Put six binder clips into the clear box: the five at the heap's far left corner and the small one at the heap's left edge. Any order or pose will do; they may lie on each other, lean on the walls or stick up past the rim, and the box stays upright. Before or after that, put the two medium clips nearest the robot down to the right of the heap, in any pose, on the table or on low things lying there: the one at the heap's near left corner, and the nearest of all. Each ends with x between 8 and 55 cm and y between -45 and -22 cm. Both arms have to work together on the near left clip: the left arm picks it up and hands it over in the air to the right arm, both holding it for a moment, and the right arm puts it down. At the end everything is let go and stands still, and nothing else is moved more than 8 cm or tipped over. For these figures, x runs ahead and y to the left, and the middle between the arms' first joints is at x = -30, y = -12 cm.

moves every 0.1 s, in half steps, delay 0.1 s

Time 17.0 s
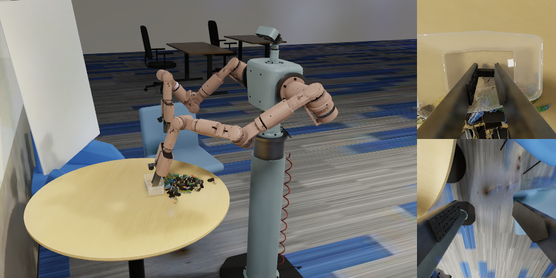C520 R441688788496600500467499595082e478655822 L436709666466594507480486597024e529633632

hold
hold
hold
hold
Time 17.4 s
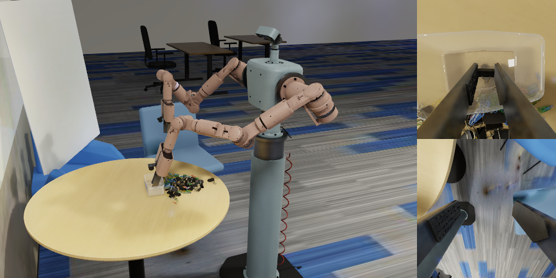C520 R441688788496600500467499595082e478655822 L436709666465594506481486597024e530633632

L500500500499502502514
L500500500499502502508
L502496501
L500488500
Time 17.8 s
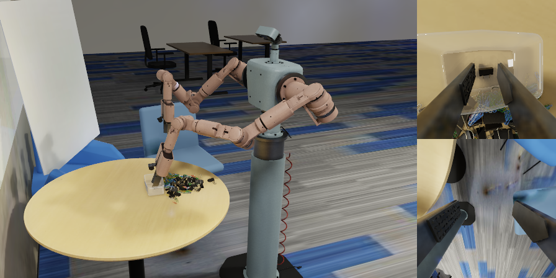C520 R441688788496600500467499595082e478655822 L437709666465593507481486597033e530634632

L500462500
L502442499
L515432492501490498510
L531432486499478496510
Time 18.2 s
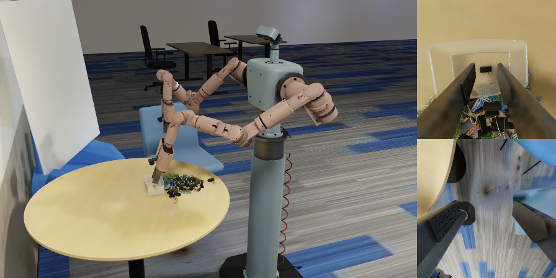C520 R441688788496600500467499595082e478655822 L438701665466594506480487597035e529632630

L557456474498462493500
L580480464497450489500
L588510458494444484500
L588530458494438484500
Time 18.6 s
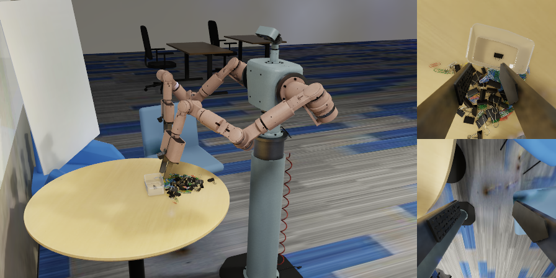C520 R441688788496600500467499595082e478655822 L451693659473596495448490585041e530635628

L568544463495448486500
L550556470497460489500
L529550479498476493500
L511542489499490496500
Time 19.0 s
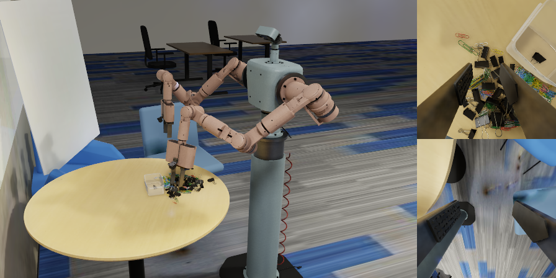C520 R441688788496600500467499595082e478655822 L464702652486598484421499561041e533640630

L502528494
L499518496e501502488
L498508499e499498487
hold
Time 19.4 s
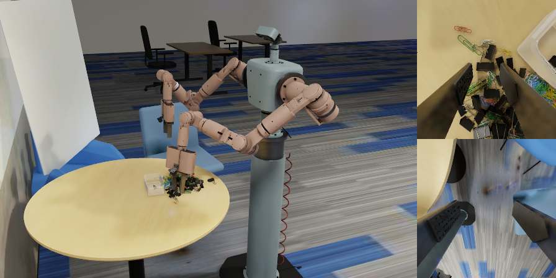C520 R441688788496600500467499595082e478655822 L465708650489598483418500558041e534642630

hold
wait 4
L499502498
L499506496
L498512493
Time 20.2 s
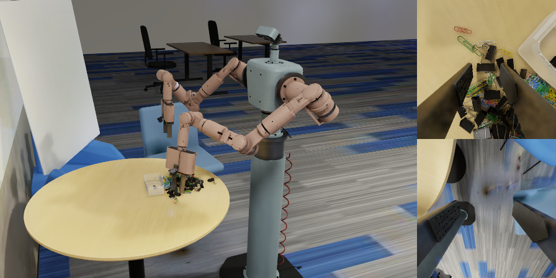C520 R441688788496600500467499595082e478655822 L465708650488598483418500558041e534642630

L498516493
L499512496
L501510498
L500506500499500502482
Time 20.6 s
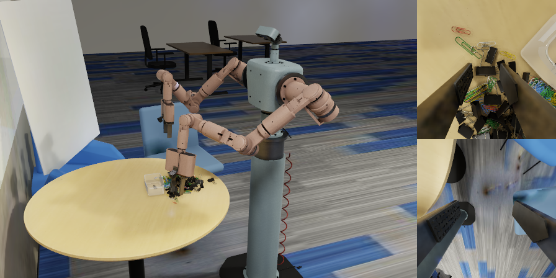C520 R441688788496600500467499595082e478655822 L464711649488598484418500558041e534642629

L500502500499500502482
L500500500500500500493
L500500500500500500494
L500500500500500500494
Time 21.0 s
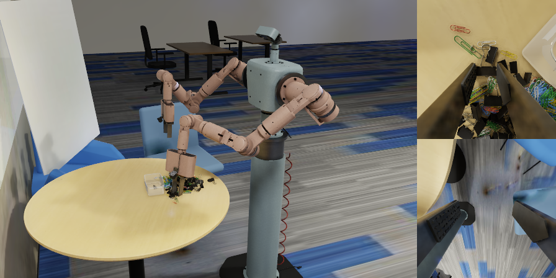C520 R441688788496600500467499595082e478655822 L464711649488598483418500558031e534643629

L500494500500500500504
L501486502
L495464509501512502500
L490446514501522504500
L476432518502538507500
L466426526504550509500
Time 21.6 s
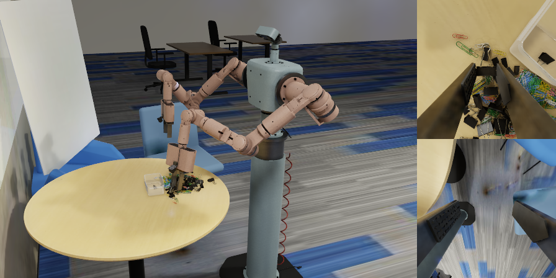C520 R441688788496600500467499595082e478655822 L463703651484598486427498568031e533641627

L443444526503554511500
L427464525503558511500
L421492522504552509500
L420512519502544509500
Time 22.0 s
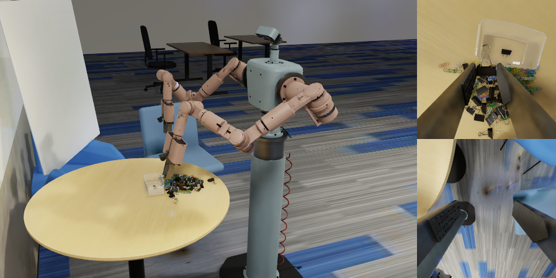C520 R441688788496600500467499595082e478655822 L450693657473596497463492592031e530634624

L445534512502530507500
L469550506503516503500
L488556499500506500500
L499554496
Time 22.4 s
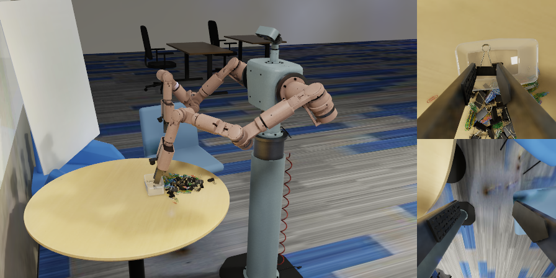C520 R441688788496600500467499595082e478655822 L440701659469595504483490598031e529630626

L502536501
L502520501
L500508500
hold
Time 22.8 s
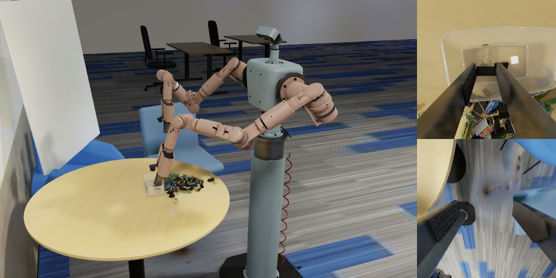C520 R441688788496600500467499595082e478655822 L440708659470595505482489598031e530633627

hold
hold
L500500500500500500514
L500500500500500500508
